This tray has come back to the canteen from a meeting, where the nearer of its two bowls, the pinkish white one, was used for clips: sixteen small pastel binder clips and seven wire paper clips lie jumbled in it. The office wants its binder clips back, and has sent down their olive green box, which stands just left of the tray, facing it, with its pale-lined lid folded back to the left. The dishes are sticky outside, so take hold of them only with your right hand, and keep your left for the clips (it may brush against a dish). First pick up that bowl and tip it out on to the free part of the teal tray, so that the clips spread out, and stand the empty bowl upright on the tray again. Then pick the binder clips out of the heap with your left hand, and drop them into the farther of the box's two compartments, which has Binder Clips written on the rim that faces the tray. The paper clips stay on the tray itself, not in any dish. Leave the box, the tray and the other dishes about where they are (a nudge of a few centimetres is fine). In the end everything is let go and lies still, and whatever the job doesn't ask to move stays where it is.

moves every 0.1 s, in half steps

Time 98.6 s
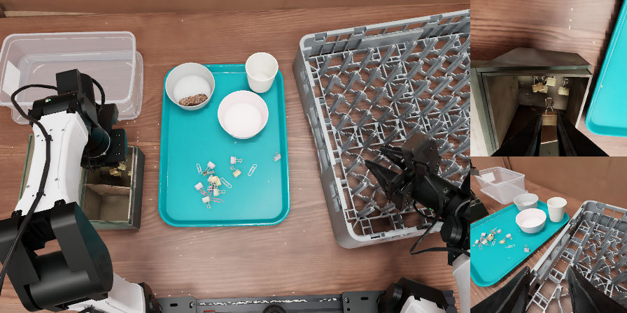C572 R564675308436540566573502569039 L432701311499600499600501510016

L491522483498506496500
L491524483496506496500
L497522482496504496500
L501520484496504496500
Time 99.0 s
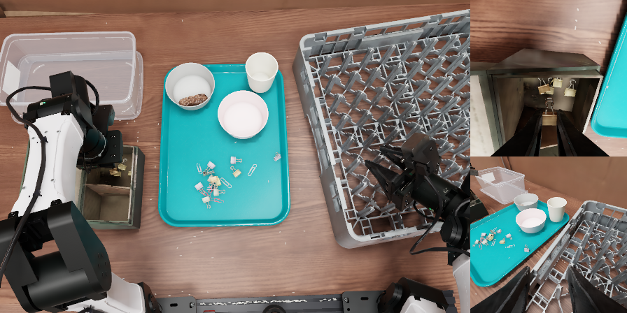C572 R564675308436540566573502569039 L430701311499600500600501509016

L503520484496504496500
L505520484496504496500
L505520484494502496500
L505518484494502496500
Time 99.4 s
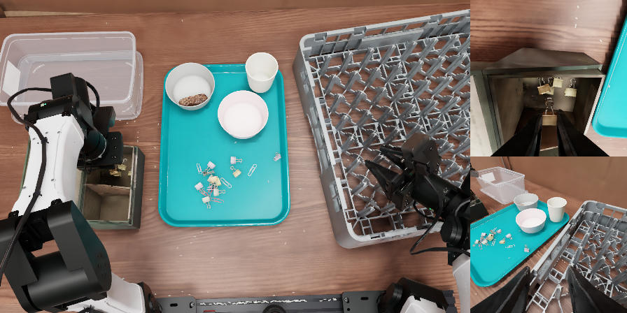C572 R564675308436540566573502569039 L430702310499600499600501508016

L503514488
L501510490
L502506496
hold
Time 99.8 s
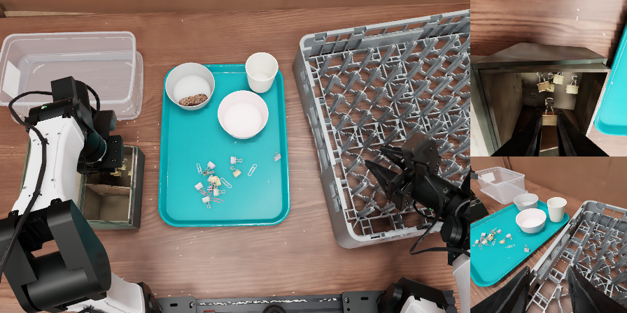C572 R564675308436540566573502569039 L430704309500600497600500507016

hold
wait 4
L500500500500500500520
L500500500502500500520
L500500500500500500511
